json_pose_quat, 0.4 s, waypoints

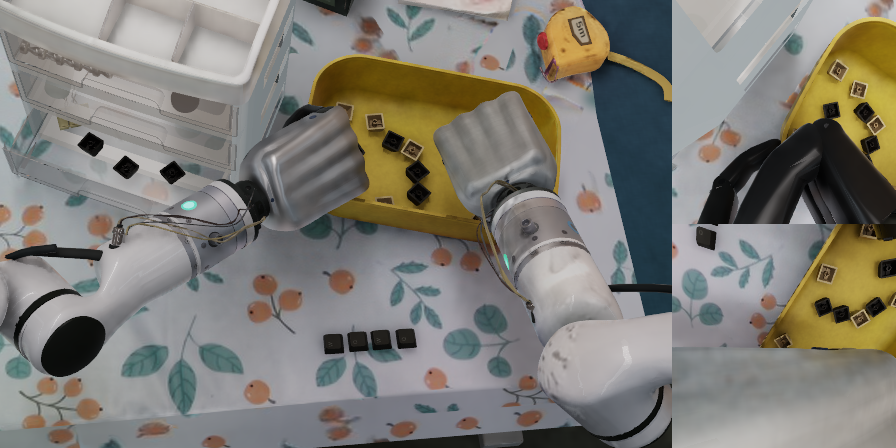R 380 -239 82, 3 -6 -100, 95 33 0, 14, tips -10 99 109, -27 114 136, -27 80 81, -39 88 64, -56 85 55. L 426 -86 48, 38 -7 -92, 29 -94 19, 3, tips 1 100 106, 23 108 136, 24 80 83, 37 88 66, 53 88 56. Camera 2 9 866, 41 -13 -90, -7 -99 11
{"right": {"position": [0.380, -0.239, 0.082], "rotation": [0.029, 0.580, 0.814, -0.018], "gripper": 0.014, "thumb": [-0.010, 0.099, 0.109], "index": [-0.027, 0.114, 0.136], "middle": [-0.027, 0.080, 0.081], "ring": [-0.039, 0.088, 0.064], "little": [-0.056, 0.085, 0.055]}, "left": {"position": [0.426, -0.086, 0.048], "rotation": [0.068, 0.967, 0.162, 0.185], "gripper": 0.003, "thumb": [0.001, 0.100, 0.106], "index": [0.023, 0.108, 0.136], "middle": [0.024, 0.080, 0.083], "ring": [0.037, 0.088, 0.066], "little": [0.053, 0.088, 0.056]}}

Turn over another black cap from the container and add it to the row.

{"right": {"position": [0.319, -0.264, 0.092], "rotation": [0.101, 0.577, 0.807, -0.075], "gripper": 0.006, "thumb": [-0.010, 0.099, 0.110], "index": [-0.027, 0.115, 0.136]}, "left": {"position": [0.425, -0.087, 0.048], "rotation": [0.068, 0.967, 0.163, 0.184], "gripper": 0.000, "thumb": [0.002, 0.100, 0.106], "index": [0.023, 0.107, 0.136]}}
